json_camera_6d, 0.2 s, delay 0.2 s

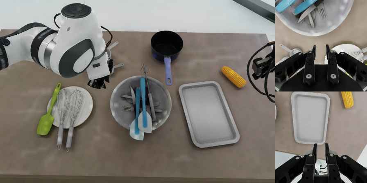R 388 -53 560, 0 45 89, 98 -20 10, 20. L -133 -35 719, 3 46 89, -47 79 -39, 28. Camera 790, 0 -45 -89
{"right": {"position": [0.388, -0.053, 0.560], "rotation": [-0.219, -0.871, 0.439, 0.976, -0.196, 0.098], "gripper": 0.020}, "left": {"position": [-0.133, -0.035, 0.719], "rotation": [0.884, 0.402, -0.238, -0.466, 0.792, -0.393], "gripper": 0.028}}

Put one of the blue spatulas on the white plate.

{"right": {"position": [0.388, -0.054, 0.560], "rotation": [-0.219, -0.872, 0.439, 0.976, -0.196, 0.099], "gripper": 0.020}, "left": {"position": [-0.044, -0.031, 0.719], "rotation": [0.411, 0.815, -0.409, -0.912, 0.367, -0.184], "gripper": 0.034}}
